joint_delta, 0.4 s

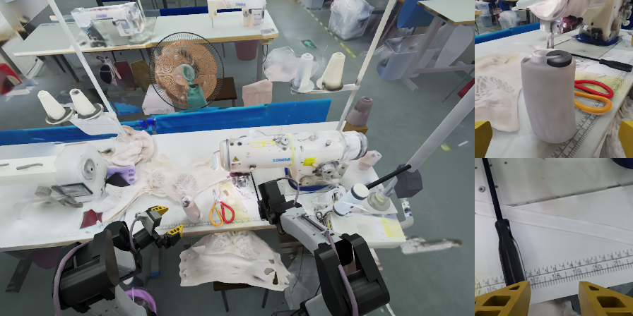R joints 15 88 49 -22 16 21, 350 -180 73, 51 -14 -85, -19 -98 5, 34. L joints 20 104 22 60 70 19, 335 190 99, 63 -77 -13, -77 -63 3, 89. Camera -52 -22 871, 64 -4 -77, -8 -100 -2

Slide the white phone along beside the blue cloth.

R446549524523695737501 L500500500500500500501
